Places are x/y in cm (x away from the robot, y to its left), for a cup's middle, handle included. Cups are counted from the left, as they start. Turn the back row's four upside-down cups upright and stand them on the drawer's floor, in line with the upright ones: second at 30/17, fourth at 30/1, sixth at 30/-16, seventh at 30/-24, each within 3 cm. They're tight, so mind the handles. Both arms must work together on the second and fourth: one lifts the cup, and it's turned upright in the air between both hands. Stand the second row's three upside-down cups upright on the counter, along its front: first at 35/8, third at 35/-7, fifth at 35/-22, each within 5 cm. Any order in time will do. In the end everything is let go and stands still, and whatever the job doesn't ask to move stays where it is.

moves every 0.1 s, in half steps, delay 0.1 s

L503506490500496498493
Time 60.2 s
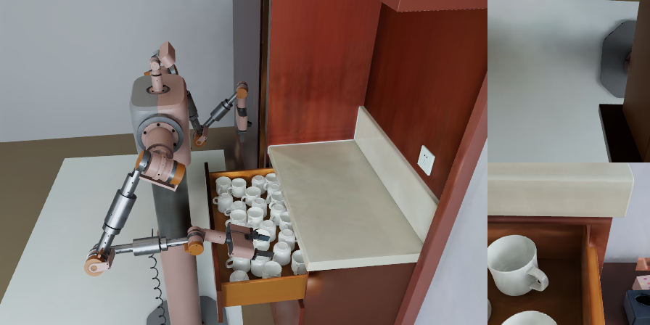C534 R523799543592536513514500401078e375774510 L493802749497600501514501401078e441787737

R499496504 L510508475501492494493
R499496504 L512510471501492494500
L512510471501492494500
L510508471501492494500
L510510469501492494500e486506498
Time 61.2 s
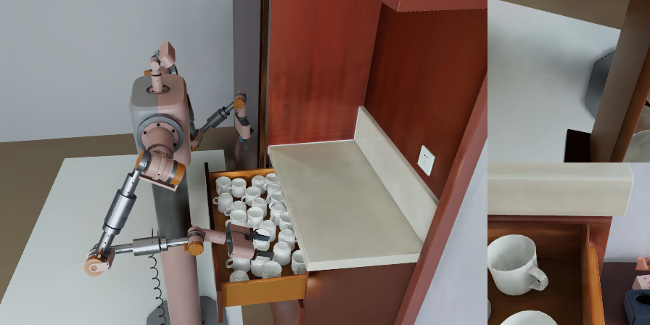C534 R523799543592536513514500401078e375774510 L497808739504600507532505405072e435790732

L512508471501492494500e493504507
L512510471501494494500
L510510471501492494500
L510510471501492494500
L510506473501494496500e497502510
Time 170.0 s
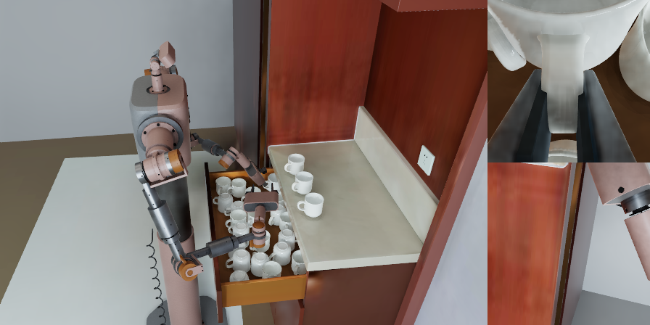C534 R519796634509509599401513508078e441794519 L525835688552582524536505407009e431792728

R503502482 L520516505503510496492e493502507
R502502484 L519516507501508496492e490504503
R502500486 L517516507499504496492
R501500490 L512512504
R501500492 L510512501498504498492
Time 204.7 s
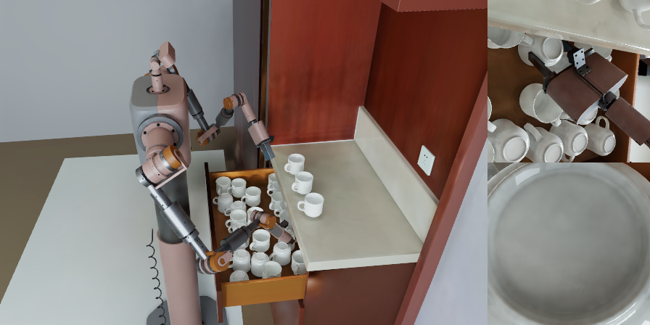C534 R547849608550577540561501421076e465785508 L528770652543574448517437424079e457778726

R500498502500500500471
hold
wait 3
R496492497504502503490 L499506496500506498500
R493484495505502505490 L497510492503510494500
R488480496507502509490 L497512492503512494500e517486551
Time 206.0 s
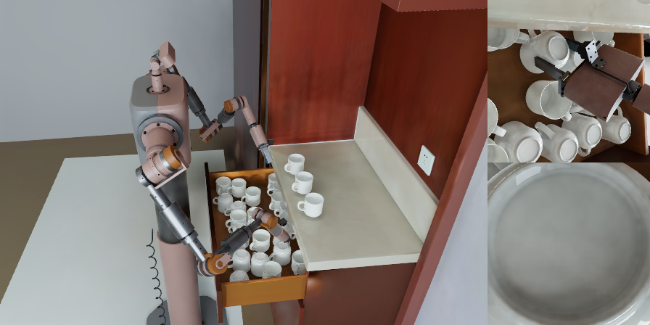C534 R542843607542579544559514420076e465784505 L526773648540573445500440420079e460776736

R493478503503500507490 L499508494502508498500e512486528
R495476503 L500508498503506496500
R496474501498498500490 L499508494503508496500
R496472501496496499490 L497508493503508496500
R500470502494494497490 L497510493503508496500
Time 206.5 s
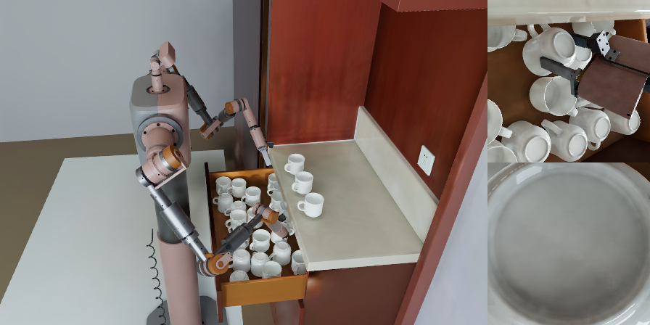C534 R540837607539580545559516421076e467782504 L526776646537573443492442419079e461774740

R502468502493494495490 L499510494503510496500
R502472502493494495490 L499508494503510496500
R496474501493494495490 L499508494503508496500
R492472499493496495490 L497510493503510496500
R492476499495496495490 L497508495503508496500
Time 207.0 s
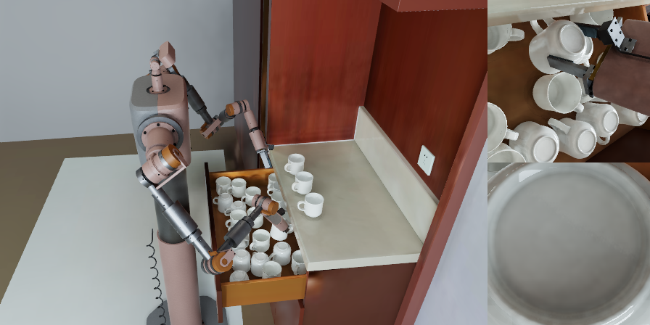C534 R539830607539582542563509423076e470781504 L525778644535573442482444419079e462774741

R488480498499500494490 L499508496503506496500
R482480495501502494490e478510497 L499508494503508496500
R480480495499502494490 L499508494503510496500
R479482495503506496490 L499508494503510496500
R479482495504508499490 L499508494503508496500
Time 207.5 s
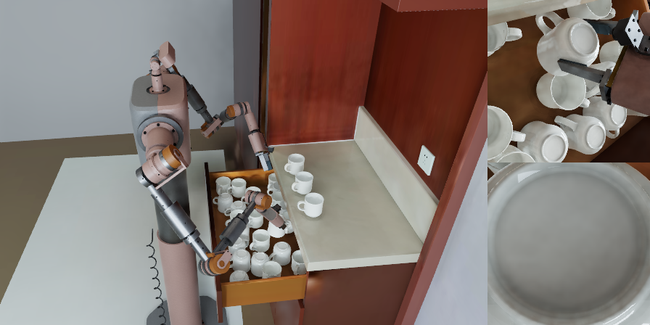C534 R534825607543581541563505423076e468782504 L525780643533573440474447420079e462773742

R479482495504508499490 L497508493503508496500e495506489
R486488498 L499504496e496508487
R486492500504508513490 L499506494502506498500
R484492500510516526490 L497510492503512496500
R490488503514518528490 L495512489503512494500
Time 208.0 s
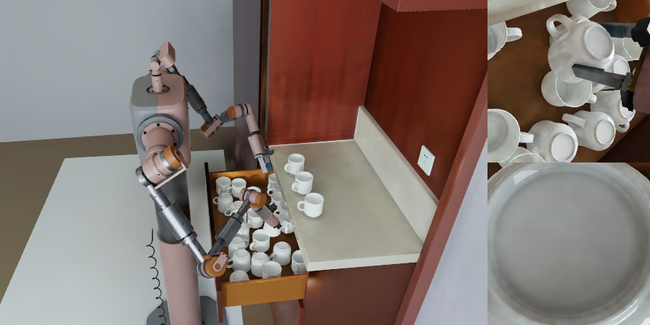C534 R530822605542582540555511418076e465783504 L524782641530574440466450421079e462773741

R493490505514518530490 L497512490503512494500
R497492508514520530490 L497512490505514495500
R499492508514520528490 L497512492505512495500e499504490
R499492506514520528490 L497512492503512494500e496506487
R497492506514520528490 L495512489503514496500
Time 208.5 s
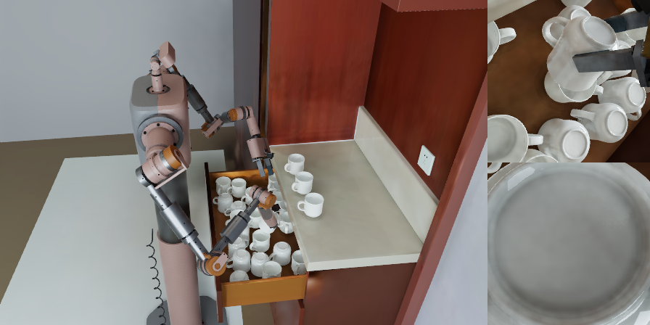C534 R528820606526586544533535412076e466784508 L523785639527575439453455424079e463773741

R497494508516518529490 L497512490505514497500
R497496508516518529490 L497510490503512494500
R497496506516520529490e489512523 L497510490503512494500e495506489
R497496506516520529490e487512522 L497512490505512495500e496506485
R495498507516520531490 L497512490503512494500
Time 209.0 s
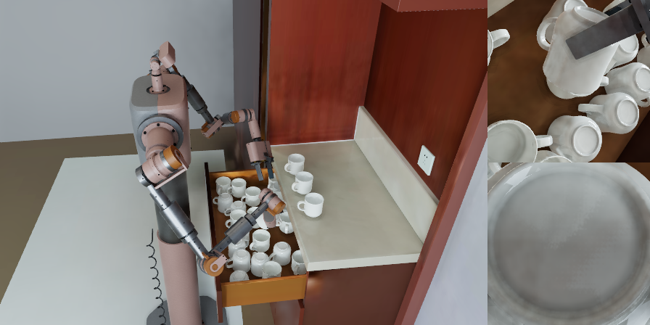C534 R527819608513584553505553415076e465786513 L523788636523575439441460429079e464773740

R495498505514518530490 L495512491503514494500
R495496505514518528490 L495512489505514497500
R495498505516518529490 L497512490505512495500
R493498507516518531490 L499512490503512494500e496504485
R493498505516518531490 L497512490503514494500e496506483
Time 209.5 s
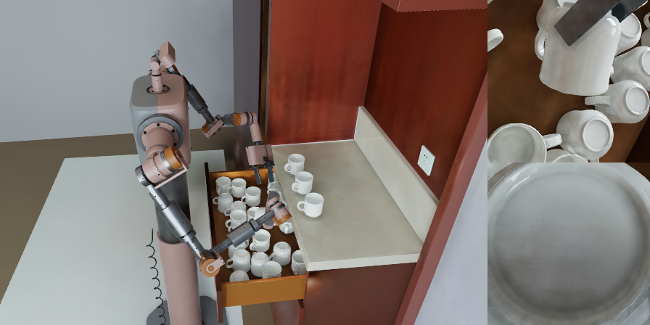C534 R526819609500578563475561425076e463788516 L522791633519577439431466436079e464772739

R495496507516518531490 L497510490503512496500
R495496505514518530490 L495512491503512496500
R493496507514518530490 L497512490505512495500
R495496505514518528490 L497510490505512495500
R497496504510510518490 L497506493503508496500e496504487
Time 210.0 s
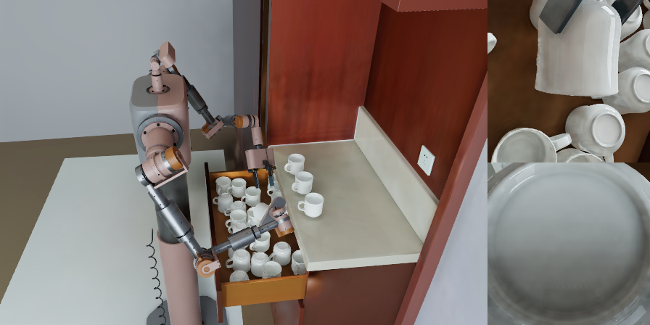C534 R524818611492567573446559440076e460789519 L521795631515578439422472444079e465772736

R497496504508510515490 L499506496500506498500e494508487
R495496505511512520490 L499508492501508496500
R497496504512510518490 L499508494503508496500
R495498503508510517490 L497506493502508498500
R497496504508510517490 L499506494503508496500
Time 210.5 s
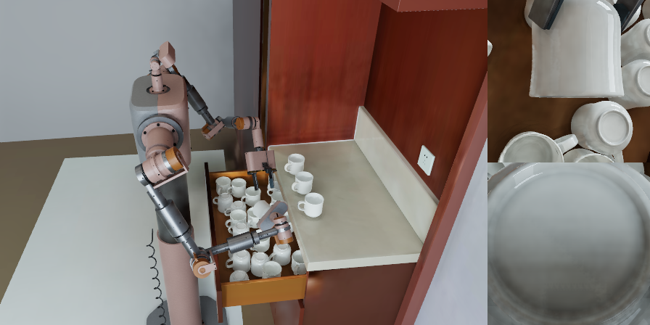C534 R523818612489559580431553451076e457791521 L520796629513579440417475449079e465772734

R497496504508510515490 L499506496503506496500
R498496502508508513490 L499506496502506498500e496506487
R497498504506508513490 L499504496e494506487
R497498504506508513490 L501502496500504498500
R498496502507506511490 L500504498
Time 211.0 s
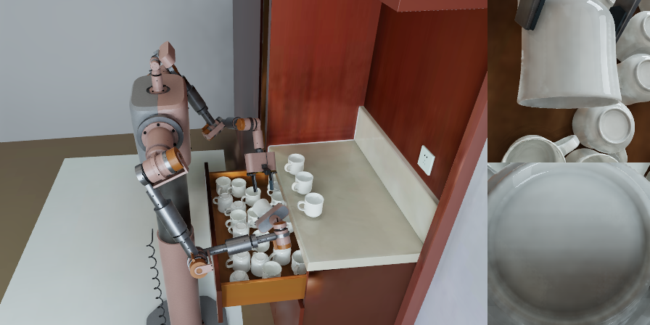C534 R522817613488553584421546460076e455792523 L520797628511579440414478454079e466772732

R498498502505506511490 L499504496500504498500
R498498502505506509490 L499504496502504498500
R498498502505506509490 L498504498502504498500
R500496502505506509490 L500504498
R500496502505506509490 L500504498500504498500
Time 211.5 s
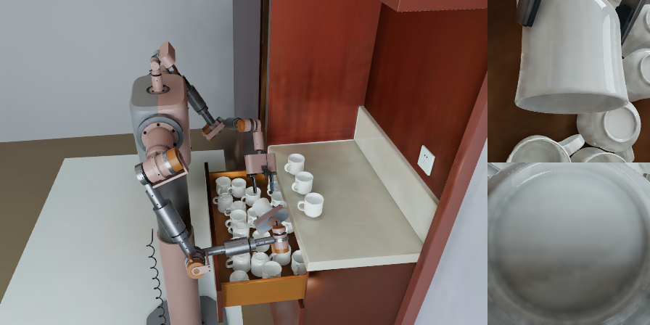C534 R522817613489548587415540467076e452792524 L520799627511580441412480457079e466772732

R497498504507506511490 L499504496500506498500
R497498504507504511490 L498504498e496504487
R498496502505504509490 L500504498502504498500e496504487
R498496502505506509490 L499502496
R500498502503506507490 L500502498500502498500
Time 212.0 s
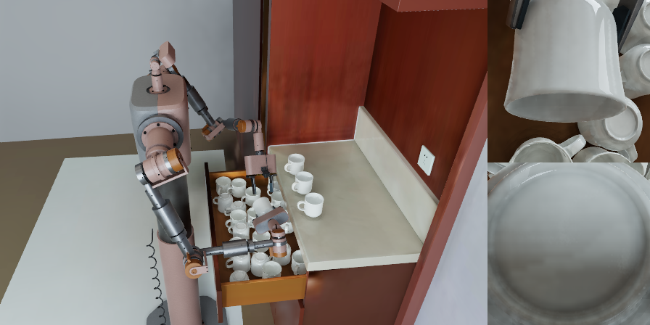C534 R521817614489543590410534473076e451793525 L519799626509580441410481461079e466772731

hold
hold
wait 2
R501476506496498499490
R504454513492496497490
R505442523493496495490
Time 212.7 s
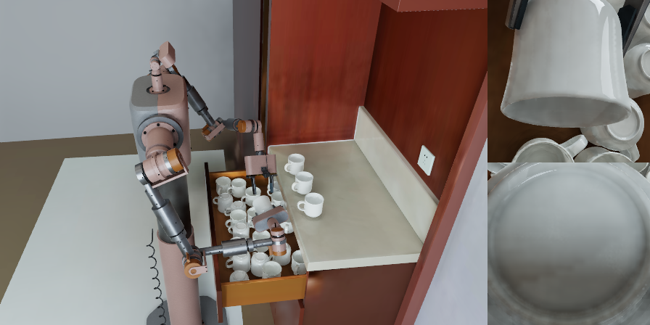C534 R521814615489544589409531474076e451793525 L519800626509580441410482461079e466772731

R502440529495498495490
R498452528
R497466524
R497474520
R497476518
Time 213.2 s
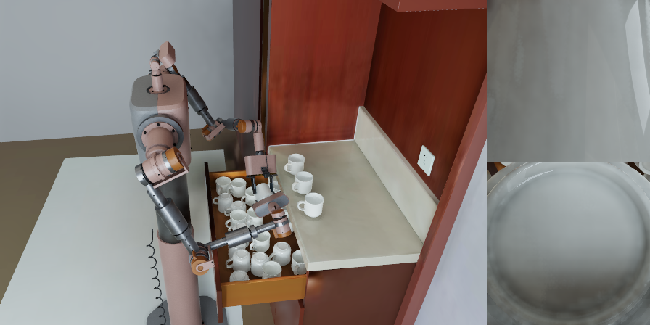C534 R521802621489547588410532471076e456792528 L519800626509580441409482461079e466772731

R499486510
hold
hold
hold
L500500498500500500466
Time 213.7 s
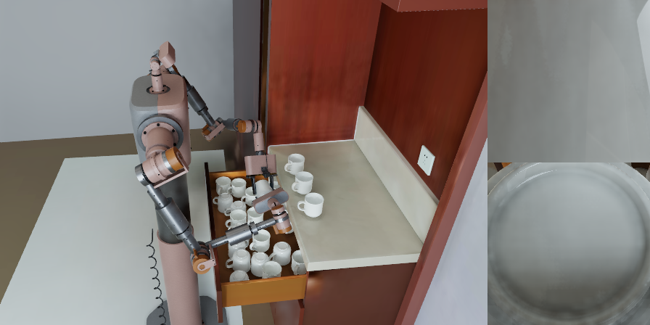C534 R521799623489547588410533471076e457792529 L519800626509580441409482461079e466772731

L500500498500500500466
L500500500500500500470
L500500502500500500470
L500500500500500500470
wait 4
R500502500500500500514
hold
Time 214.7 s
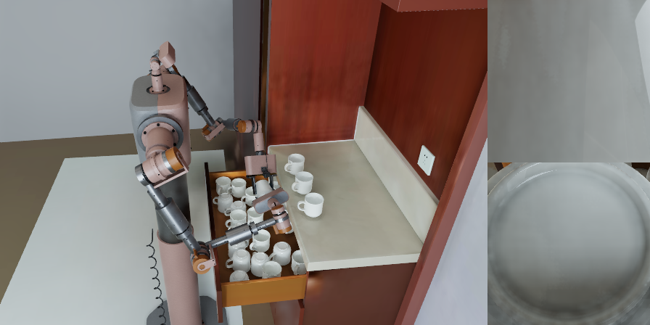C534 R521800623489547588410533471076e457792529 L519800626509580441409482461077e466772730

hold
hold
hold
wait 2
R502494488
R503488478
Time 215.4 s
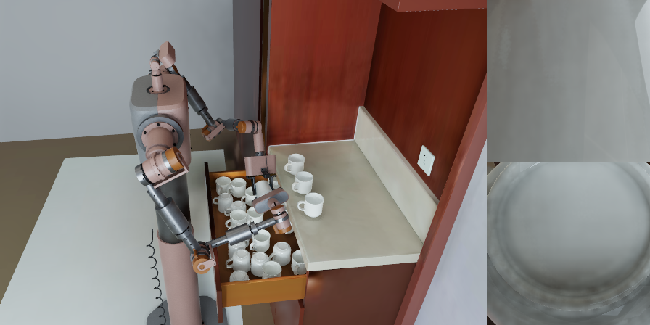C534 R521799623489547588410533471079e457792529 L519801626509580441410482461077e466772730

R504486474
R504488474
R503492482
R503490480499498496500
R503488476499494492500
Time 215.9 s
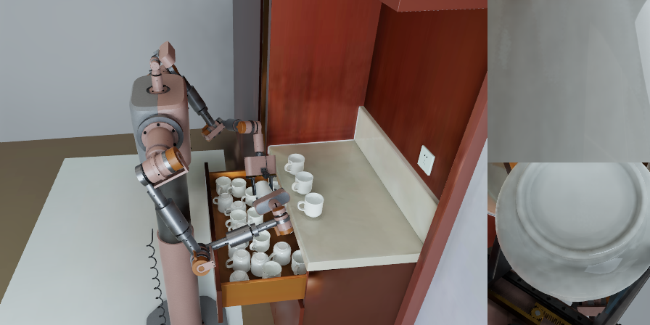C534 R522796617489547588410533471079e458791526 L519801626509580441410482461077e465772730

R504488474499494490500
R503490476499494492500
R503492482500488486500 L500502502498488512490
R502496486499484478500 L502504502497476522490
R501500492499482476500 L502506500497472524490
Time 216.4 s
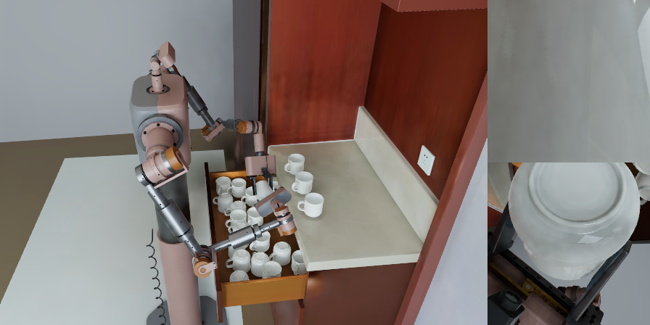C534 R523793612488548587418544464079e460790522 L519801627508581441413477456077e465772730

R499502496500482474500 L500506500497472524490
R498504498500482474500 L500506500497472524490
R498504498500480474500 L502506500497472524490
R498504500499480476500 L502506500497472524490e500500502
R498504500497482475500 L502504500497472524490e505496509
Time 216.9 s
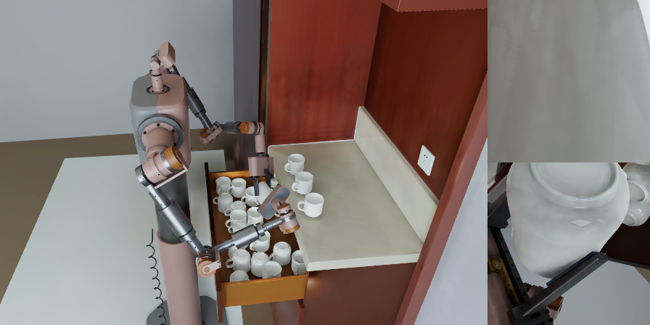C534 R522794611485552584439562451079e464788520 L519803627506580441436457436077e462775726

R498504500500482474500 L502504502497472522490
R498504498500482474500 L502506502497472522490
R498504498498482473500 L500506500495474523490
R500504500498480473500 L500506500495472523490e505496511
R498504500499480476500 L502506500497472524490e510494518
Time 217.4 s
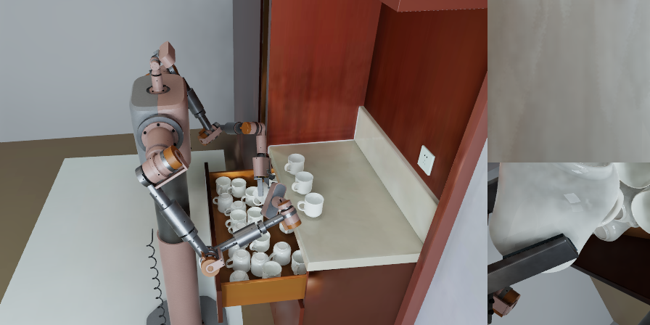C534 R522794611483556581467574442079e466786519 L520804627505579439467444424077e461776725

R498504500499482476500 L502508502497474522490
R498504500500482474500 L502506502497472524490
R500504500500480474500 L500506500497472524490e501498506
R500504498498482473500 L502506500497472524490e506496515
R498504498500482474500 L502506502497474524490
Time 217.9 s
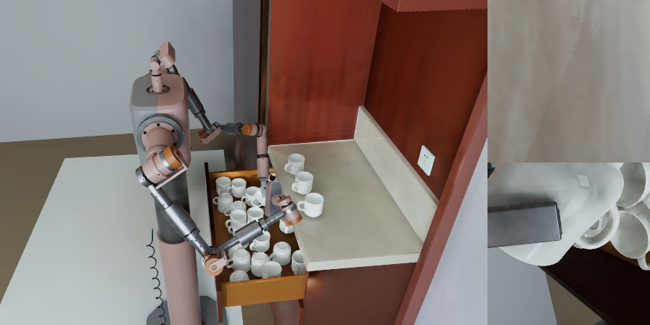C534 R521795611483560578497579438079e469785517 L520805627504578438502438422077e461776727

R498504500500480474500 L502506502497472524490
R498504500497482475500 L502506500497472524490
R498504500500482474500 L500506500495472523490e504498515
R500504498500480474500 L502506500495472523490e507494523
R500504498498482473500 L501506504499474522490
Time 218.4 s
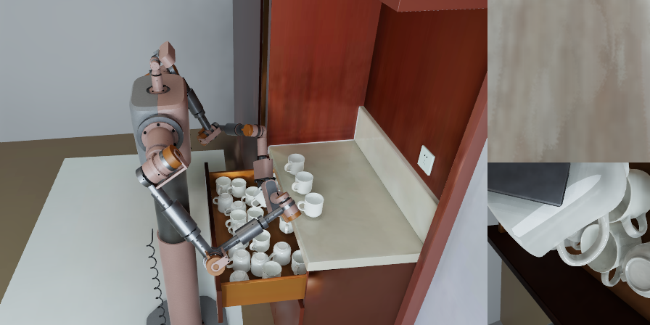C534 R521796611485565575528575441079e470784515 L521807628504577436537440430077e460777727

R500504500500482474500e500500498 L501506504499472522490
R498504500500480474500 L502506500495472523490
R498504500499482476500 L504504501495472523490e504498515
R498504500500482474463 L502506500497472524490e507494521
R498504498500482474463 L502506502497474522490
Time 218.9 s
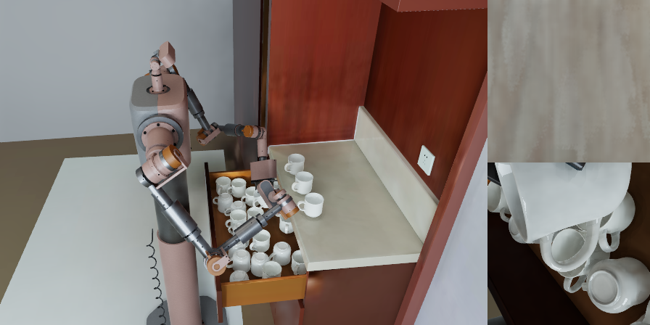C534 R520797611488568572557564448069e470783514 L521809628504576435568450446077e458778728

R498504498498482473484 L502506502497472522490
R498504500498482473500 L500506502497472524490
R498504500500480474500 L500506500497474524490e502498512
R498504498499482476500 L502506500497474522490e507494521
R500504498500490486500 L502504502498486512490
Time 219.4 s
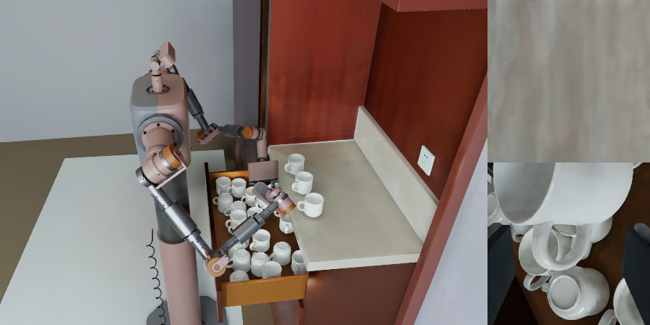C534 R520798611493571570579547461044e470783511 L521810628505575434589466469077e457779729

R500504500500490488500 L500504502498486512490
R500504500499488482500 L500504500497480518490
R500502500498490484500 L500504500498484514490e504496515
R498502498500488484500 L500504500498482514490e507494519
R498504498501486482500 L502504502498480516490
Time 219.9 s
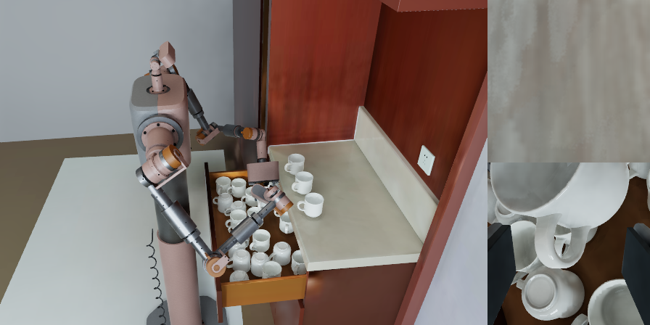C534 R520798611497572570589534470044e470782509 L521811629506574433596478484077e457779730

R498504500498488484500 L502504502498482514490
R498502500498488484500 L502504502498482516490
R500502500499486480500 L500504500497480518490e501500508
R500504498501488482500 L500504500498482514490e504496515
R498504498500488484500 L500504500498484514490
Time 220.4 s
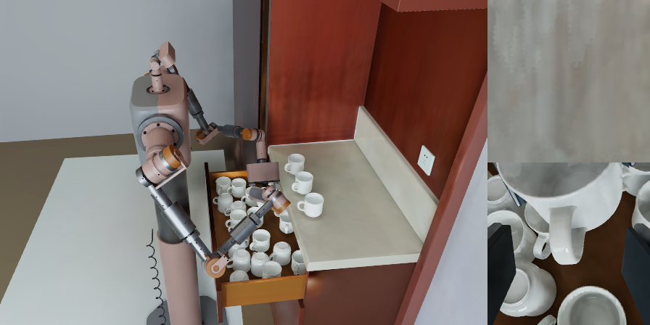C534 R520799611501572569597517482044e469782506 L522812629508574433600493504077e456779731

R498504500499488482500 L502504500497480518490
R498502500498488484500 L502504500496482514490
R498502498499494492500 L500502500497492506490
hold
hold
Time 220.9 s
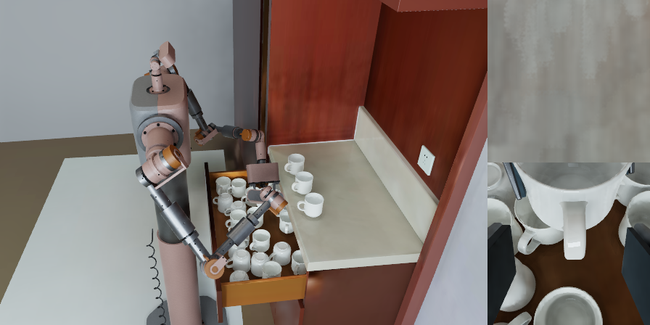C534 R520799611504572569599505490044e468781504 L522813630509574433599503516077e455780731

hold
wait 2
R501518508494498501493
R502536514488496502493
R501540518488496502500
R501534518490496501500
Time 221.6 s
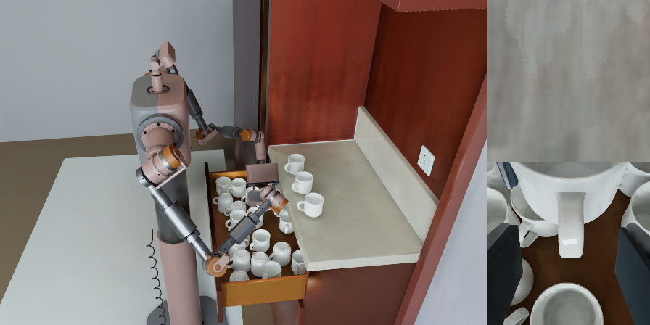C534 R520804612502576565600505491038e470781507 L522814630508574433599503516077e455780731

R500526516492498501500
R500522514
R500518512
R501514510
R499510508
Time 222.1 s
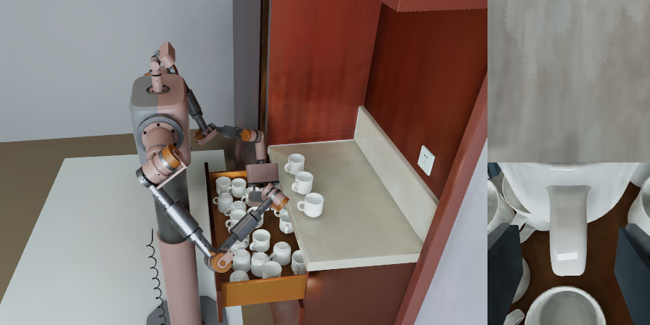C534 R520810616501579561600505492038e472782511 L522814630508574433599503516077e455780731

R499508506
R499510508
R499510508
R499510508
R501506506
